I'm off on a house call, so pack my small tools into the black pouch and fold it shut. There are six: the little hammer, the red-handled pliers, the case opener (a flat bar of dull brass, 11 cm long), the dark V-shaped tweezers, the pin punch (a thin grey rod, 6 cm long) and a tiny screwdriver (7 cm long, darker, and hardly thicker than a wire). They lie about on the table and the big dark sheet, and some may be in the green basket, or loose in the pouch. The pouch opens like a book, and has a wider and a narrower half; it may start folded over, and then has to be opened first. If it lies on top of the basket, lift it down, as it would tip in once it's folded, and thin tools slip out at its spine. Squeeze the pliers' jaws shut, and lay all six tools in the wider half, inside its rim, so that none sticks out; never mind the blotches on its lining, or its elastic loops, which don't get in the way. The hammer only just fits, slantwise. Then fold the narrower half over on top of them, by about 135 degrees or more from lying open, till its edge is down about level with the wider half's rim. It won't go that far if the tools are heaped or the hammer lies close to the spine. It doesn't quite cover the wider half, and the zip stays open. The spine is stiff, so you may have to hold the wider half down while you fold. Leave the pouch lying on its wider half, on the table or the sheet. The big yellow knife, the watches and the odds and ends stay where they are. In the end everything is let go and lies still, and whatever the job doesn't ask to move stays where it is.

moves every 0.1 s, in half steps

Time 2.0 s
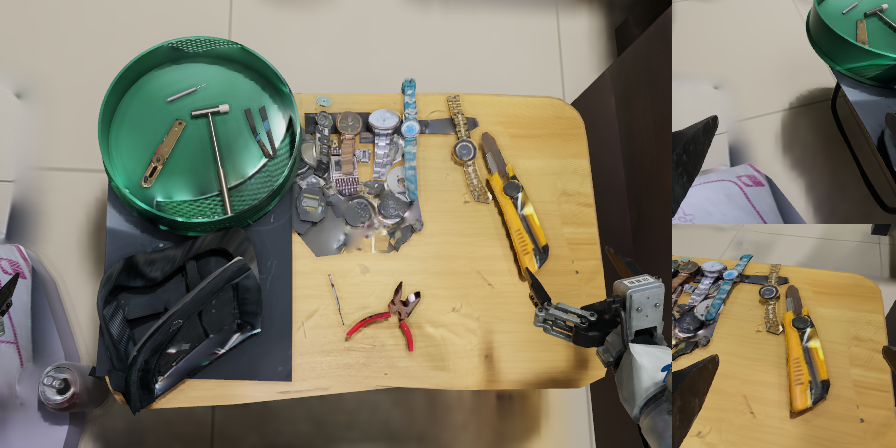C576 R587698289481557580597500523102e587650141 L422697288523557579596499472102e419653140

R483498517491494509492 L510504501490512501495
R467498534480490519492 L520508502478522504495
R460490545478488520487e618502578 L521504508478528504490
R454490543478488520491e662432585 L523502508480530502493e366456568
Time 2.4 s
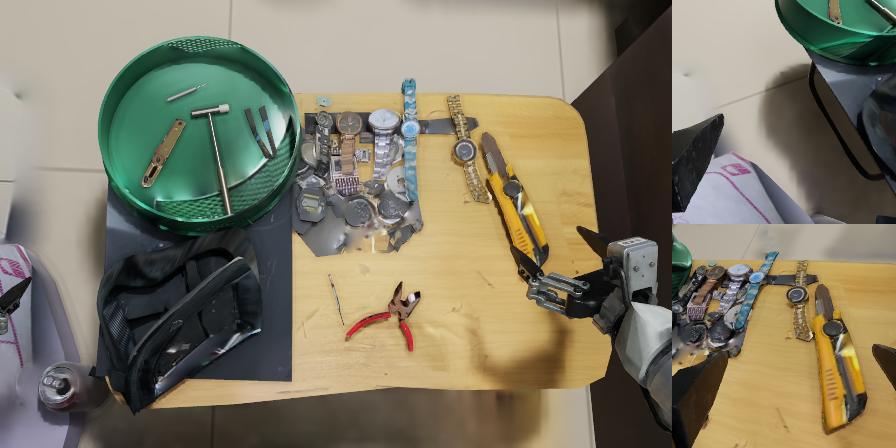C576 R579696296467563570594518528091e603650152 L427699288535568565590495457094e403650148

R446498526475490514487 L517506507480528502490e368438572
R439506513471492510491 L518512501478528502493
R452506504479494506495e584424577 L512508501486518501495
R450504496484496501500 L508510501488516501492
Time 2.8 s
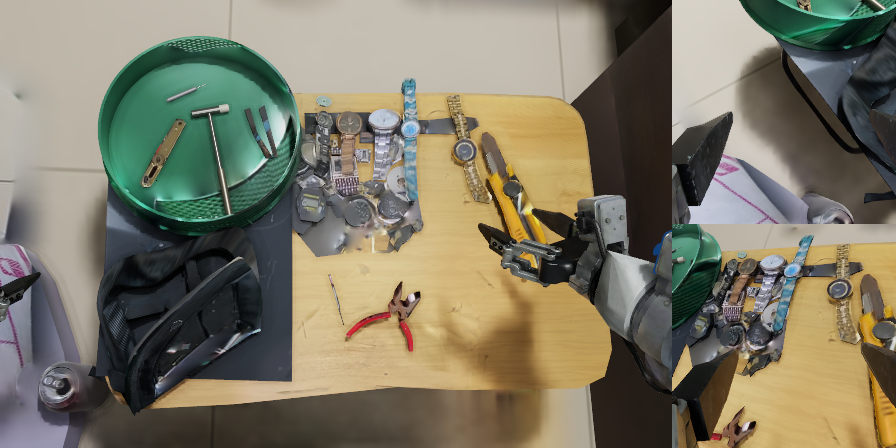C576 R569696299460571558591530528081e628632171 L432700289544575549582489443085e382639163

R439502491480500500500 L516510499486518499493e435438565
R426494492482498501500e553448594 L514510501486520499495e436436571
R429496488484498495500 L512512499486520499491
R429500480483500493500 L514510501486520499492
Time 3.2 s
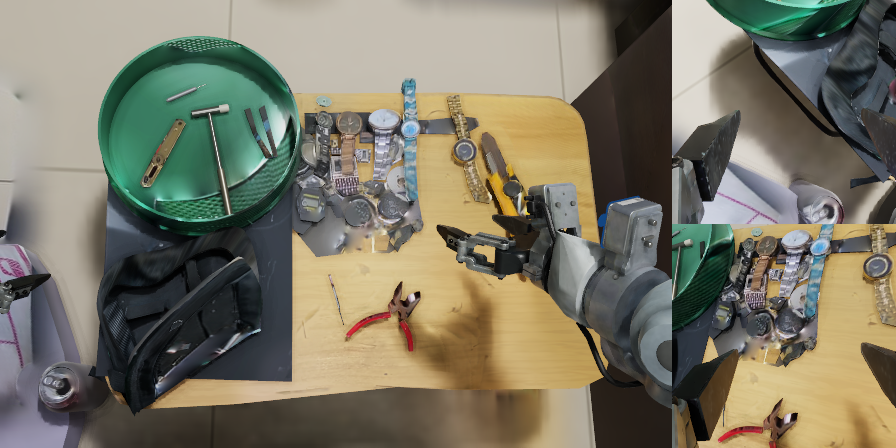C576 R557696298461578549592532522081e637624186 L435701288551578536573483434077e371629175

R428496478485498493500 L518508503488520499495e457442583
R432496477485500491500e523412644 L518508505488522499495e461436589
R430496474485502489500e507394667 L516514501486522499500
R430498470487498487500 L516512503486520499500
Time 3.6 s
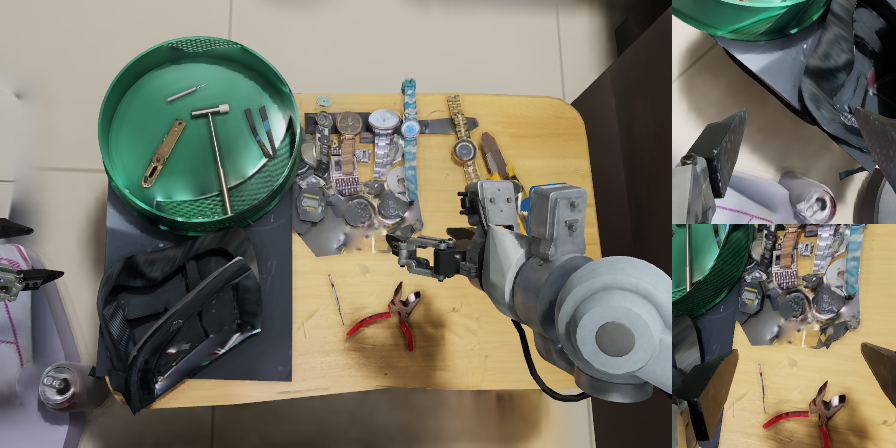C576 R541696293468586540595529515081e640605220 L440703289557580518560474424069e363617195

R436500471487500487500 L520512502486520499500
R434498473487502487500 L522508506488522499500
R434498473489500487500 L520510506488522501500
R432496473489500487500 L522512506488520503500
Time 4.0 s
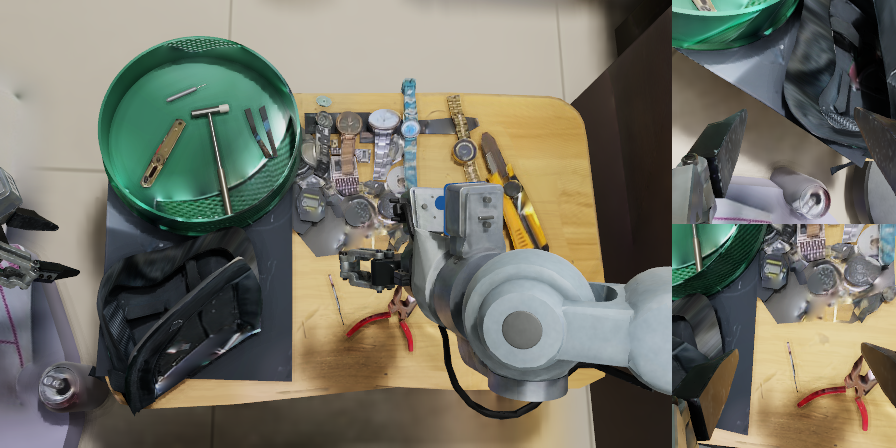C576 R530695288476591533597522511081e630590250 L445704290559581504549468419069e361609213

R432496471487502487500 L526516502486520505500
R435496479491502487500 L526514502488520505500
R460496493496500494500e453520560 L512510501494512502500
R486498501e501540514 L520514502492514505500
